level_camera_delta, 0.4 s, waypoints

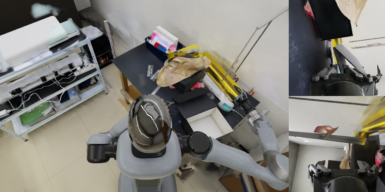R 590 938 632, -38 0 92, 9 100 4, 90. L 235 1104 625, 92 10 38, 14 -99 -9, 15. Camera 1214, -1 85 53, 100 1 0

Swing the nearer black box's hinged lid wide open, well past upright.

R500500500500500500501 L498503499500500501501
